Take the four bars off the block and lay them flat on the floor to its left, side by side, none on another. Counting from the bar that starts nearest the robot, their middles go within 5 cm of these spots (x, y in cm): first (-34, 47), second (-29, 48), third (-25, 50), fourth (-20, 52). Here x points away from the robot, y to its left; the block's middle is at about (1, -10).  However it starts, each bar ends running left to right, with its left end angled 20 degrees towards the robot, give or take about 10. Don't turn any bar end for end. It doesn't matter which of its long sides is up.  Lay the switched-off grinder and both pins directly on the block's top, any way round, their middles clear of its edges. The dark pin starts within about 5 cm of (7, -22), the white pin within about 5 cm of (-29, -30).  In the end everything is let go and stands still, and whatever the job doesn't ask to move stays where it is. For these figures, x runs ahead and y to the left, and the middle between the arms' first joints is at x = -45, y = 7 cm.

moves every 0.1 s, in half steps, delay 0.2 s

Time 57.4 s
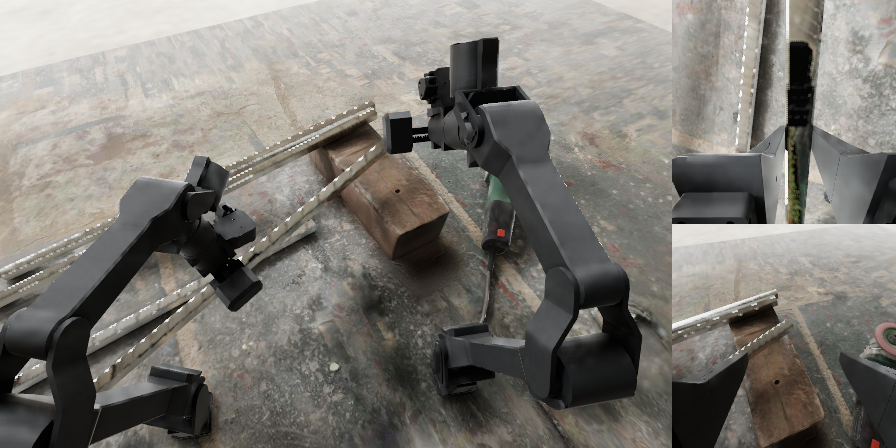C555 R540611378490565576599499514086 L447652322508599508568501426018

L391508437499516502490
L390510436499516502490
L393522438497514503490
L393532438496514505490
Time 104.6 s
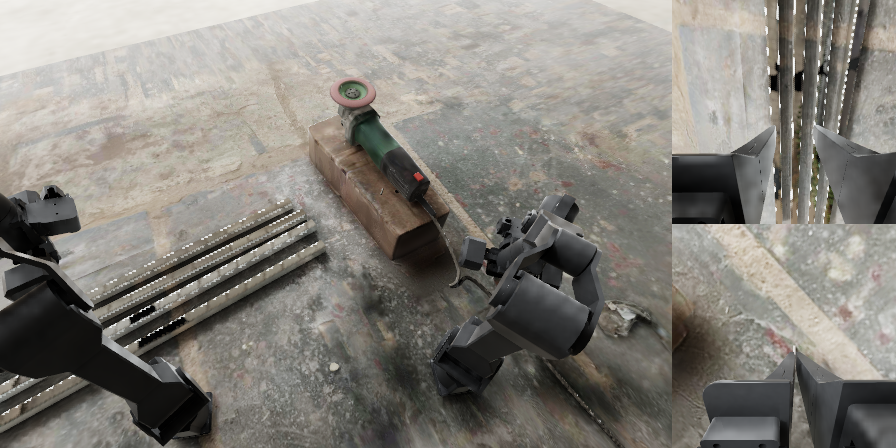C555 R585679340502597526595506470000 L384638321500600500553500415034

R498478493
R499470494
R499470494
R498470493
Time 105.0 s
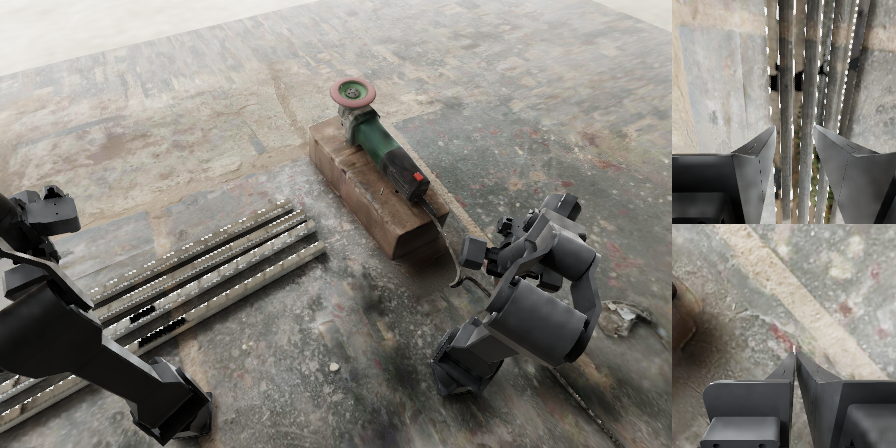C555 R584675339502597526595507469000 L384638321500600500553500415034

R498476493
R501478496
R501478496
R500486497
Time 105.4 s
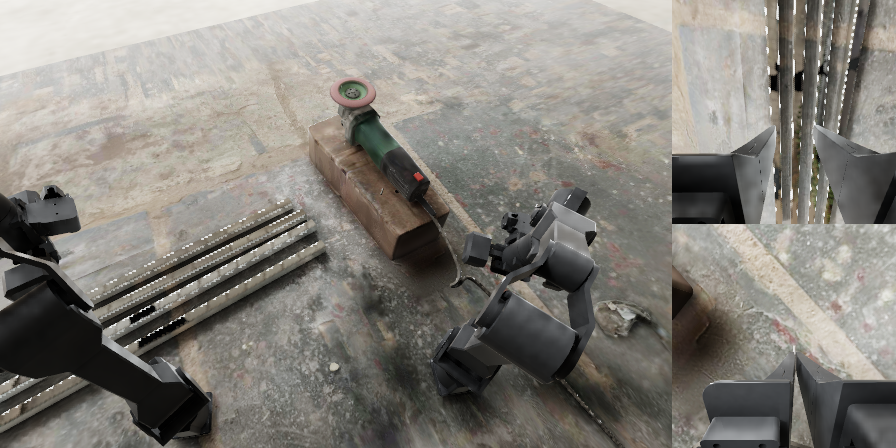C555 R584670338501597526595507469000 L384638321500600500553500415034

R500494500
hold
hold
R496478502
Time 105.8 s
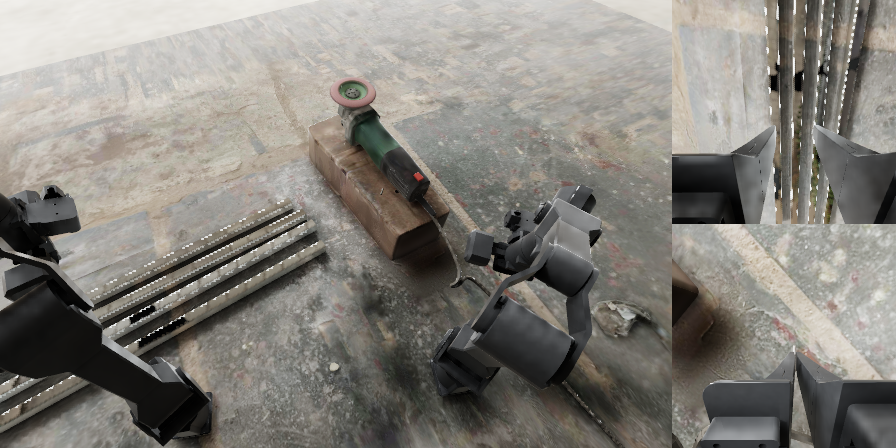C555 R584669337501597526595507470000 L384638321500600500553500415034

R492460504
R485424506500498500500
R481400505
R459388518501496498500
R436394528500494500500
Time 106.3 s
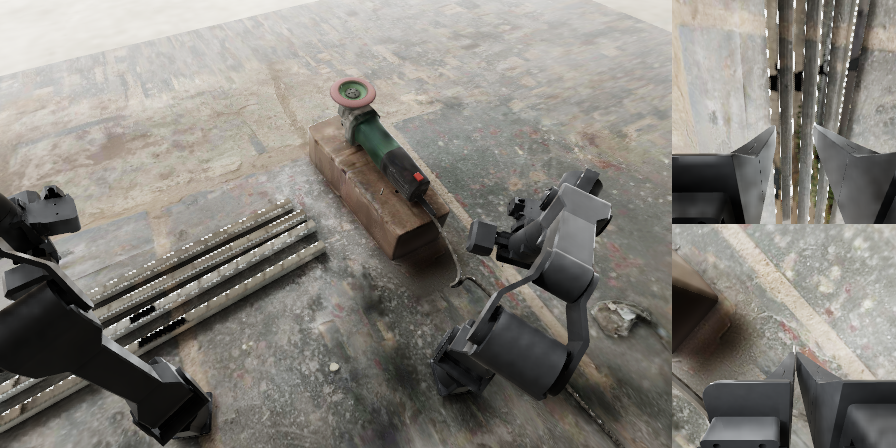C555 R581655338501596526595507471000 L384638321500600500553500415034

R406436545500492500500
R386478554500490500500
R377502559500490500500
R378504561500492500500
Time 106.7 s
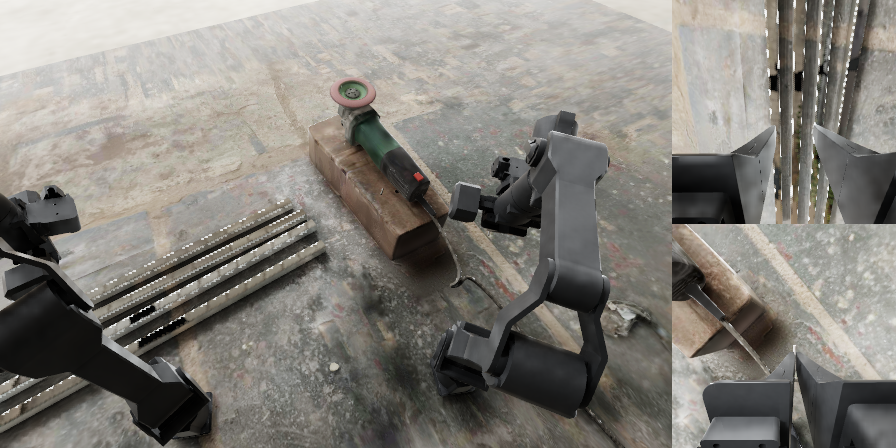C555 R564641347500597526597507476000 L384638321500600500553500415034

R384506557500492500500
R392510554502492501500
R427530539
R455550523
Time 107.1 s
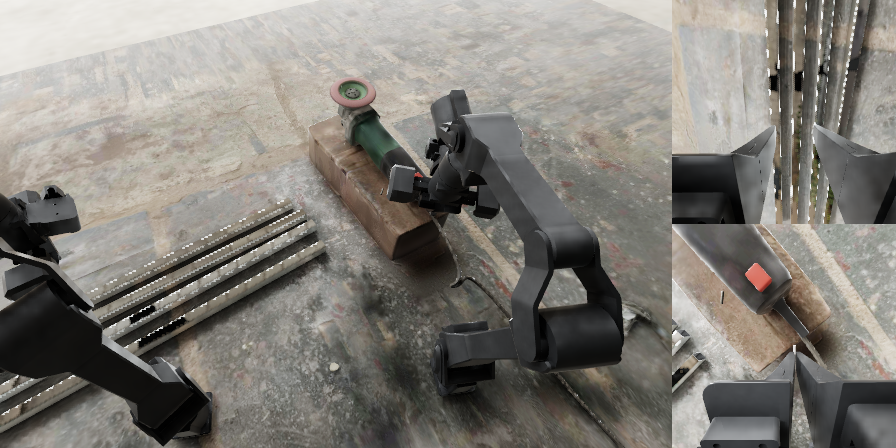C555 R540643358498596526598507483000 L384638321500600500553500415034

R481550510
R491538505
R497526503
R499520502
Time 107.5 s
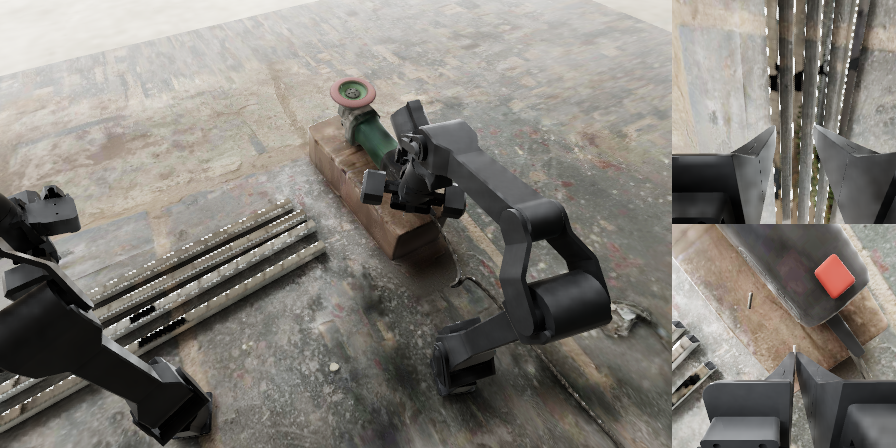C555 R534652361498596527598507483000 L384638321500600500553500415034

R500510500500498500515
R500504500500498500515
R500500500500500500512
hold
